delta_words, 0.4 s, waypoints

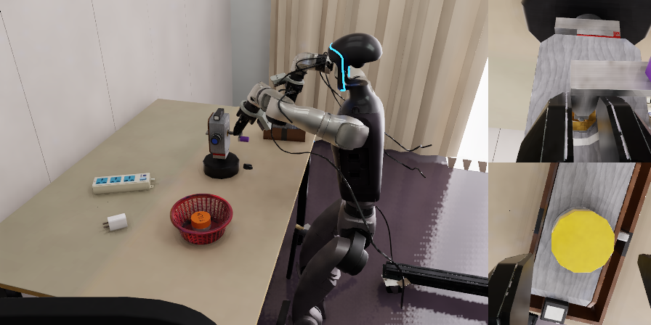R 165 616 1474, -26 97 -3, -9 0 100, 53. L -29 604 1217, -47 87 15, -19 7 -98, 13. Camera 756, 0 51 86, 100 0 0

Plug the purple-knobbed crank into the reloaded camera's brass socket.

R right 0 tipaway 0 open 1 L left 8 down 2 away 2 tipaway 0 close 13
